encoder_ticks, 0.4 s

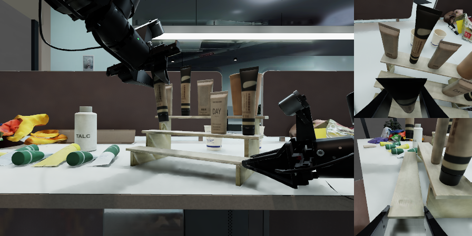R joints 8 120 18 89 -49 -10, 317 -134 39, 54 83 -17, 84 -55 -1, 49. L joints -33 94 67 3 -5 -12, 435 44 196, 79 -43 -44, -39 -90 18, 34. Camera -38 -5 116, 100 2 0, 2 -100 0
2141,3410,2253,3064,1485,1929,49,1668,3119,2807,2084,1996,1911,34

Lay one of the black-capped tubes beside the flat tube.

2141,3410,2253,3064,1485,1929,42,1669,3012,2743,1989,1972,1690,27
